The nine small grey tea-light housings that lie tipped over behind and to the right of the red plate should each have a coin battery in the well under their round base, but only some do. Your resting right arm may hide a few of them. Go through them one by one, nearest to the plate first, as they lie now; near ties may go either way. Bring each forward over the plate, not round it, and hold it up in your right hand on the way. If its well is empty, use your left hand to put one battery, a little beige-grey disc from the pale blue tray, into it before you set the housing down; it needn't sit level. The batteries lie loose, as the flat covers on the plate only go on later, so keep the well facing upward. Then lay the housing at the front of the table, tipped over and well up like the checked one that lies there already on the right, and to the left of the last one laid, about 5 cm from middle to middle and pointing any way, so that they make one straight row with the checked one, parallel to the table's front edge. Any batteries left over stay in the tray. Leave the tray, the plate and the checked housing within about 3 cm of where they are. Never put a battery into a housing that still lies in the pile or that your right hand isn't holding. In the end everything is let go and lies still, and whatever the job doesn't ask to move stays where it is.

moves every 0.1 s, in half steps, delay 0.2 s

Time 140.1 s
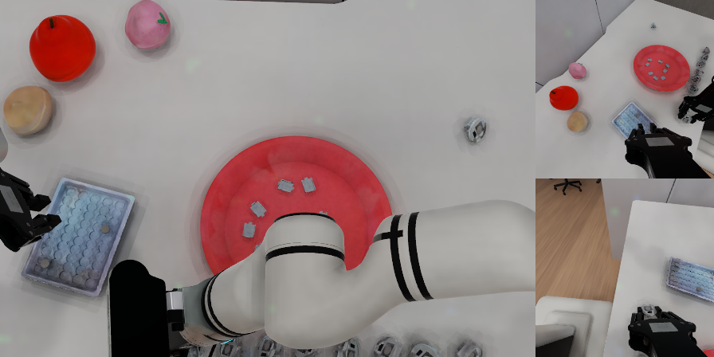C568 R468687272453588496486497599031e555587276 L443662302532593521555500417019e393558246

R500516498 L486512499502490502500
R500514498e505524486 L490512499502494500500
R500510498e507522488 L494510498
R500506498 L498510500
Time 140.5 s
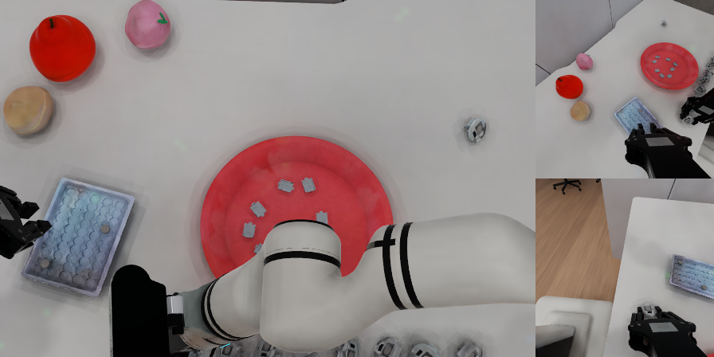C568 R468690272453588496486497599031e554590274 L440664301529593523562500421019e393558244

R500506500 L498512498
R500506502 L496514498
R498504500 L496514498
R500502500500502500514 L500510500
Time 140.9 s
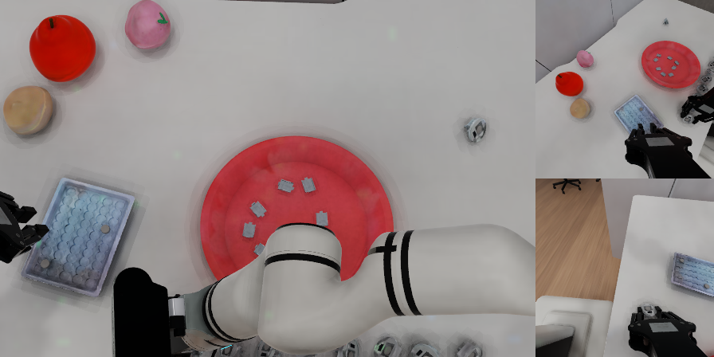C568 R468691272453588496487497599031e554592273 L439666301529593523562500422019e393559243

R500502500500502500510 L502506500
R500500498500500500506
Re504510494
Re504508494
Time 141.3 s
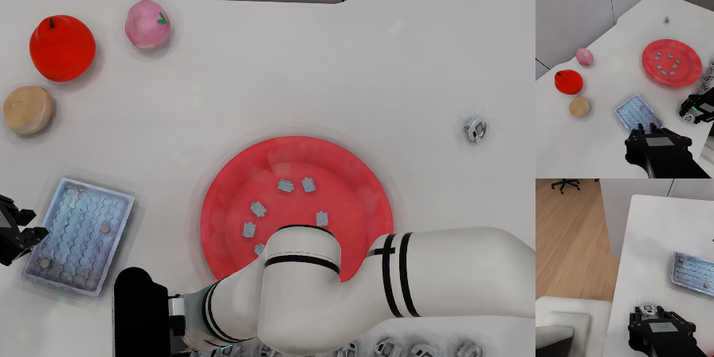C568 R468692272453588497488497599040e554593273 L439667301529593523562500422019e393560243

hold
hold
hold
hold
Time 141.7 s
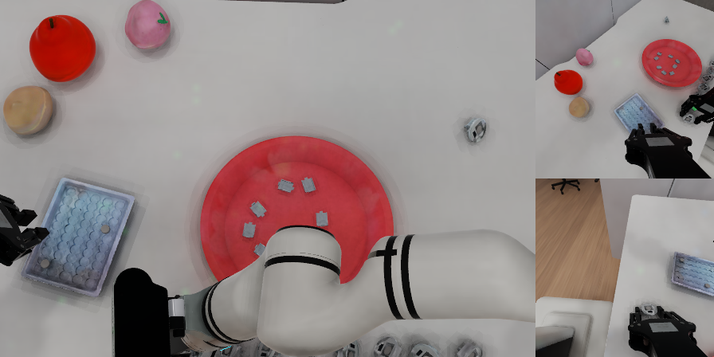C568 R468692272453588497488497599040e555593272 L439667301529593523562500422019e393560243

R508476500
R516450501
R535440516502502500500
R553442527502506502500
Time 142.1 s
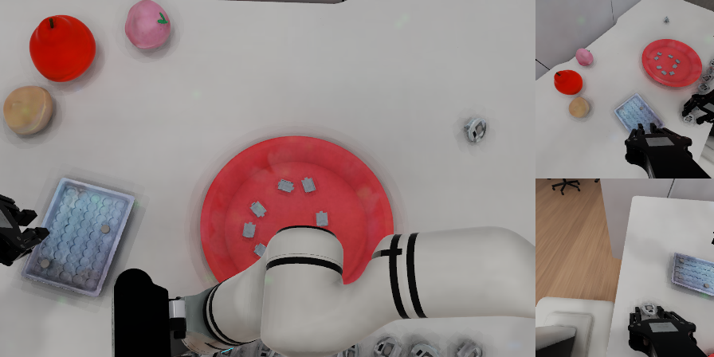C568 R469687271453588496488498599040e559591274 L439667301529593523562500422019e393560243

R564460538502510502500
R568476542500510500500
R562484537500510500500
R560490539502510500500e564500494
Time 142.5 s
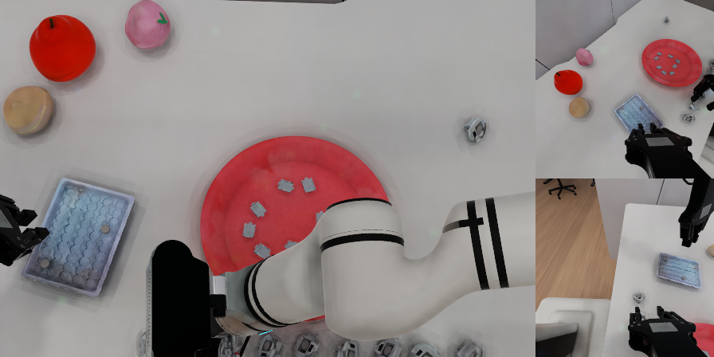C568 R480678277452588499493498600040e570586278 L439667301529593523562500422019e393560243

R562496539502510502500e567504488
R562500539500512502500
R564500540500512500500
R566500540500512500500
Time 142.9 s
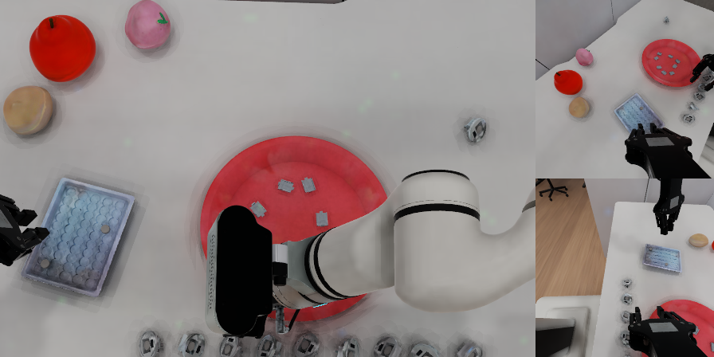C568 R492677284451587503500497600040e582585277 L439667301529593523562500422019e393560243

R562500539500510500500
R562500539500510500500
R566500542500512502500e551494479
R566502542500512500500e549496479
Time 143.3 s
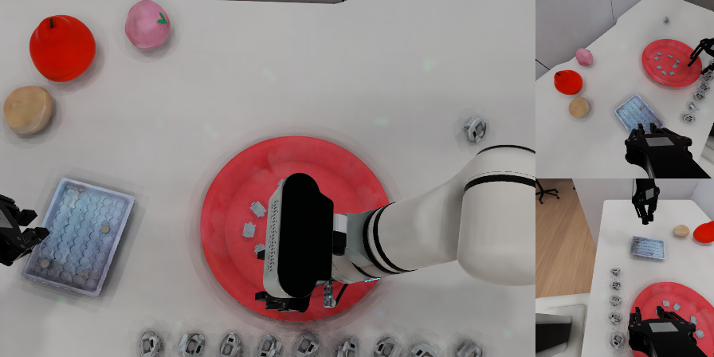C568 R502677290451587505506497600040e591583276 L439667301529593523562500422019e393560243

R564500544500514500500
R564498544500512502500
R566500544500512500500
R568502546502514500500
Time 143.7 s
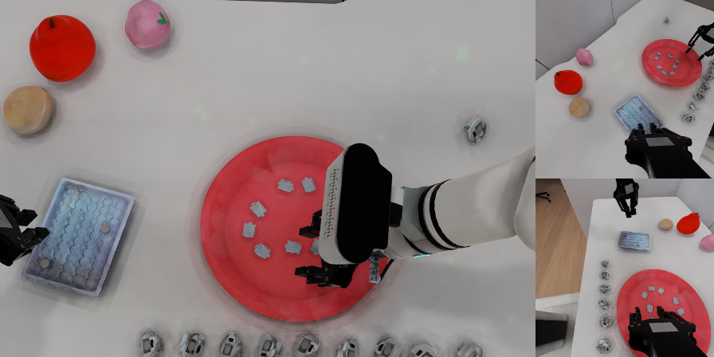C568 R515676298450586508513498599040e601581272 L439667301529593523562500422019e393560243

R566500544502512500500
R566502542500512500500
R566500542500512500500
R570502542500514500500
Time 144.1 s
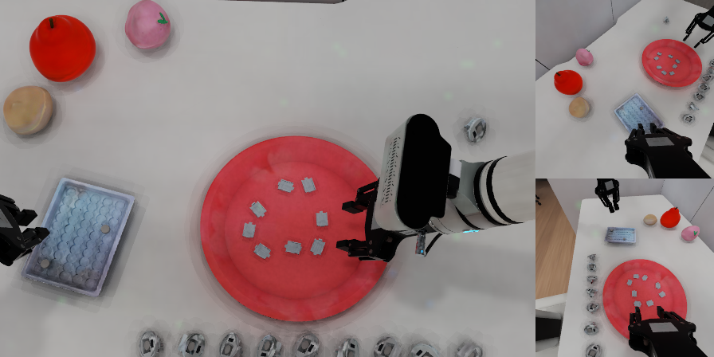C568 R527676306450586512520497598040e607580268 L439667301529593523562500422019e393560243

R566502540500512500500
R564502538500512500500
R568500540498514502500
R556500533498512500500
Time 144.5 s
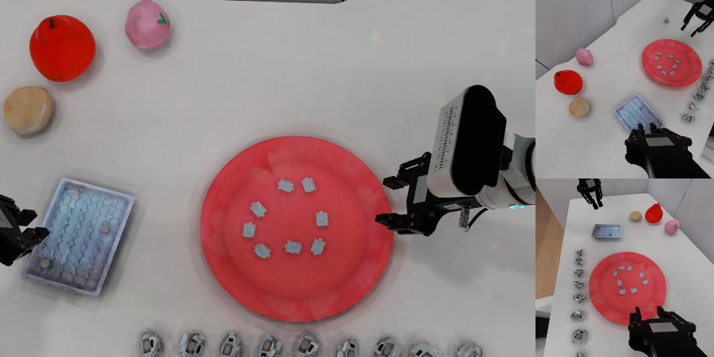C568 R539676313450585516526497596040e611580264 L439667301529593523562500422019e393560243

R558502533500514500500
R560500535500514502500
R549502527500512500500
R541502524500512500500
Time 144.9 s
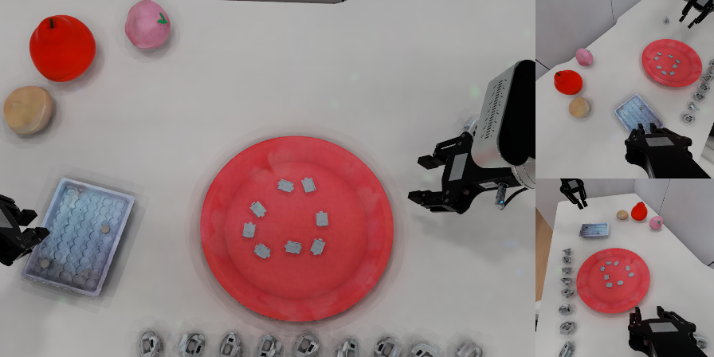C568 R550676320450585520534498594040e613581261 L439667301529593523562500422019e393560243

R547500527500512502500
R556502531500516502500
R551502529498516502500
R543504524498516502500
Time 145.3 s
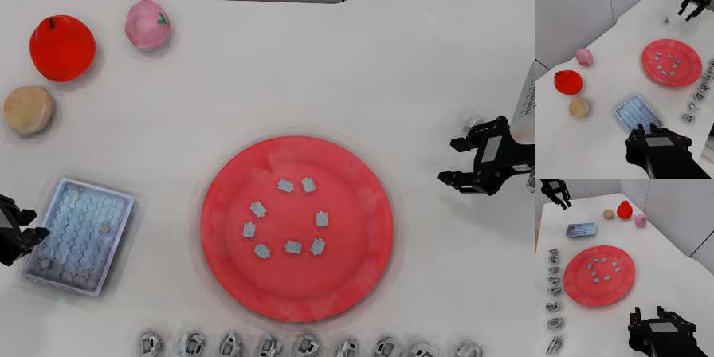C568 R559676326451584524542498591040e614582260 L439667301529593523562500422019e393560243

R541504526500516502500
R535504522500514502500
R535506520500516502500
R529508520500514502500
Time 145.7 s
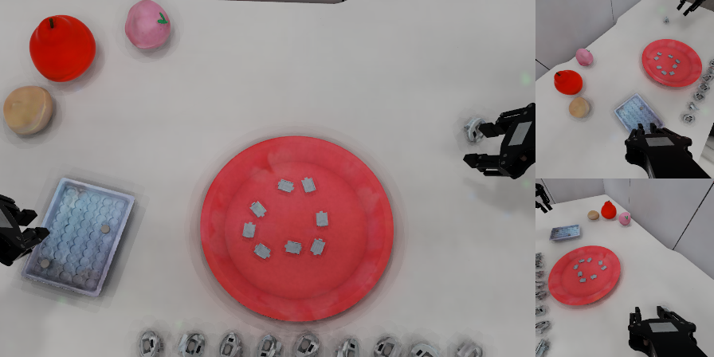C568 R567676331453583529552499586040e614583259 L439667301529593523562500422019e393560243

R527510520500514502500
R523510517500516502500
R519510517500516502500
R517512515500516502500
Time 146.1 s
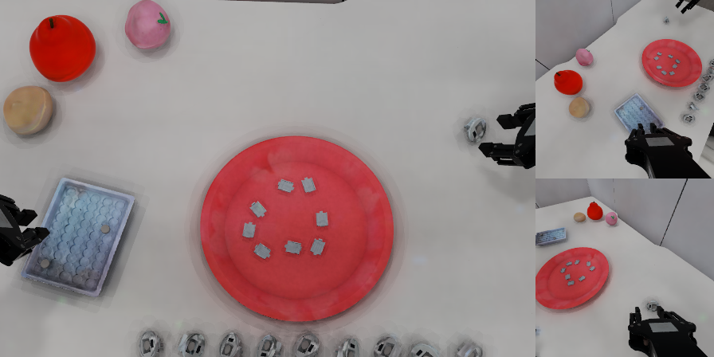C568 R572678334455583534560500580040e613585259 L439667301529593523562500422019e393560243

R513514513500516502500
R509514511500514502500
R506516508500512500500
R504512504500508500500
